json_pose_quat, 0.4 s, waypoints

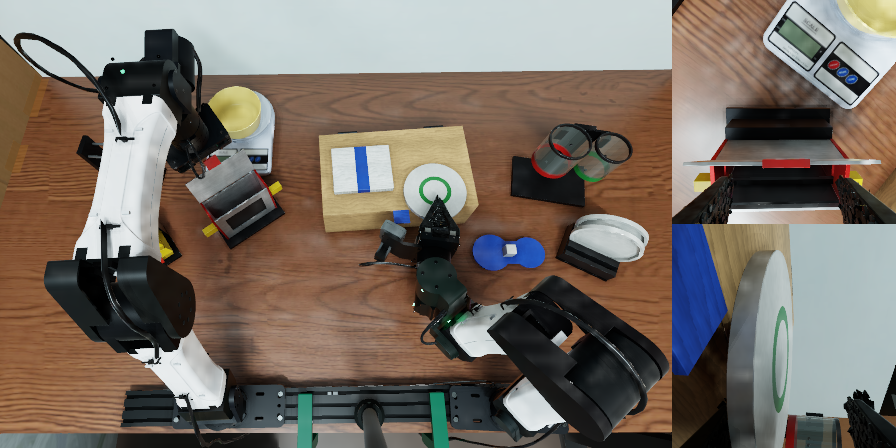R 341 -131 120, 98 -14 -14, 14 -1 99, 46. L 421 285 200, 21 11 -97, 59 -81 4, 46. Camera 64 34 799, 35 3 -94, 1 -100 -3
{"right": {"position": [0.341, -0.131, 0.120], "rotation": [0.497, 0.570, 0.497, 0.426], "gripper": 0.046}, "left": {"position": [0.421, 0.285, 0.200], "rotation": [0.017, -0.944, -0.308, -0.119], "gripper": 0.046}}

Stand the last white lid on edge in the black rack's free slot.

{"right": {"position": [0.341, -0.131, 0.119], "gripper": 0.019}, "left": {"position": [0.420, 0.283, 0.212], "rotation": [0.013, -0.941, -0.309, -0.135], "gripper": 0.047}}
